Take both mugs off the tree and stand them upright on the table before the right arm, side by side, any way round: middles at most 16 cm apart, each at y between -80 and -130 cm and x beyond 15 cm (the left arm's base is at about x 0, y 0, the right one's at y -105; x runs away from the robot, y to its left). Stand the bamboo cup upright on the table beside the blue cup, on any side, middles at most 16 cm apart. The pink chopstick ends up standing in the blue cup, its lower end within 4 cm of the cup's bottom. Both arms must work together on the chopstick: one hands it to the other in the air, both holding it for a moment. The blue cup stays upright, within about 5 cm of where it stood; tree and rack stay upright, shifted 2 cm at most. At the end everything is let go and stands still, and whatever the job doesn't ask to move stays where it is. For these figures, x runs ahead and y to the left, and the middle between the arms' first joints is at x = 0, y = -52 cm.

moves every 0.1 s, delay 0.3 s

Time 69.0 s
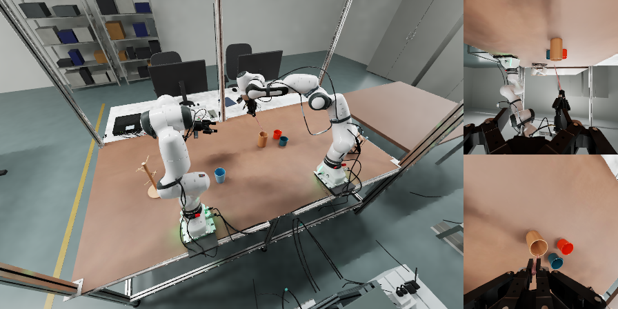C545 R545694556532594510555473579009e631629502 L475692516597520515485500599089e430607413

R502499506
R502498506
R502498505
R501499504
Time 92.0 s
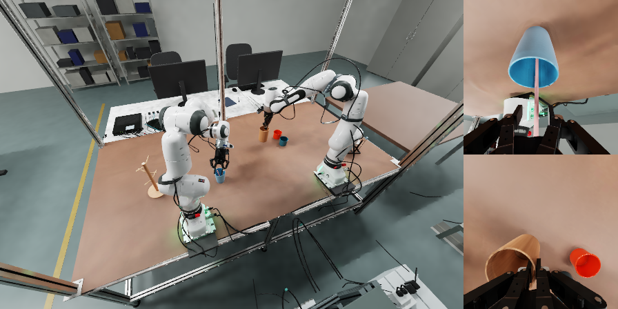C545 R574731560499600500559500581009e659609496 L475736443489571430599499483048e447606412

R480502480501496499492 L476463516
R480502481501497499492 L469463512
R479502481501497499492 L465460509503501500500
R479502482501497499492 L463459507503501500500
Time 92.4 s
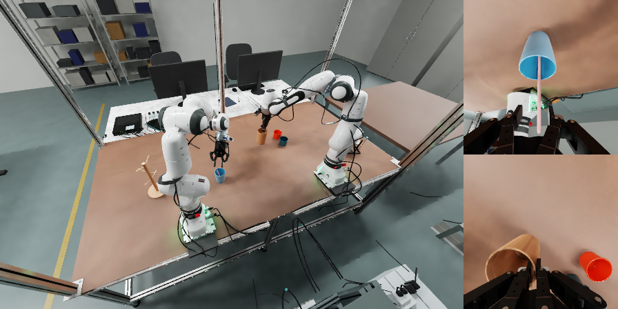C545 R569732554499600499554501584009e658609495 L475727449490570429599499484048e446606411

R479502483501497499492 L464459505503502500500
R478502483502497499492 L464459505503502501500
R477502483502497499492 L465460505503502501500
R478502484502497499492 L466461505503502501500
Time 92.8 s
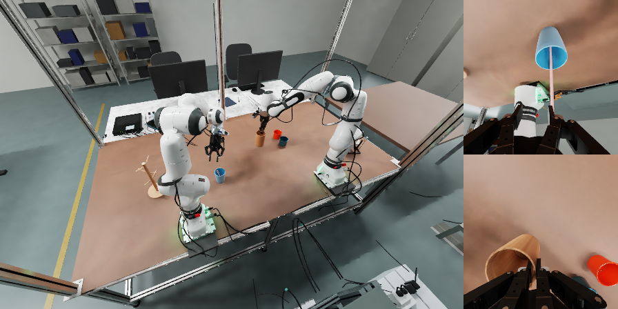C545 R564732546499600498549502587009e657609495 L465715453491569429599498485048e444604407

R478502484502497499492 L465461505503502501500
R478502485503497499492 L465461506503502501500
R478502485503497499492 L465462506503502501500
R478502485503497499492 L465461506503502501500
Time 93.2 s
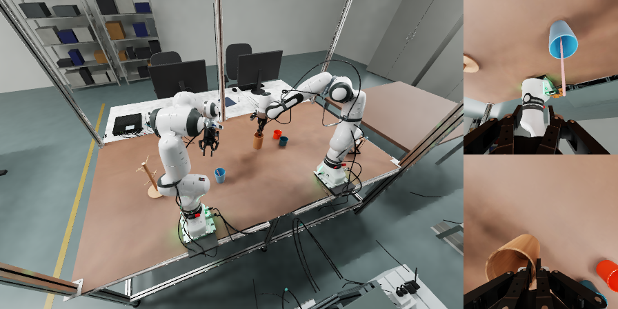C545 R559733540498600497545503589009e655610494 L457704455491570429599498485048e442603402

R478502485503497498492 L465461506503502501500
R478502486503497498492 L466462505502502501500
R478502486504497498492 L466461505
R478503485503496498492 L466461506
